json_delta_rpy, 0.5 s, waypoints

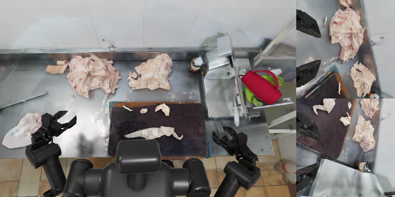R 265 -450 179, 74 31 -60, 38 -92 0, 64. L 364 399 180, 72 -37 -59, -46 -89 0, 59. Camera 28 -32 1343, 35 -1 -94, -1 -100 1

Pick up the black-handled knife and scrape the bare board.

{"right": {"position": {"x": -36.1, "y": -46.7, "z": -53.9}, "rotation": {"roll": -2.2, "pitch": 5.7, "yaw": -4.1}, "grip": 0.61}, "left": {"position": {"x": -62.8, "y": -113.3, "z": -35.6}, "rotation": {"roll": 2.8, "pitch": 4.8, "yaw": -13.2}, "grip": 0.00}}
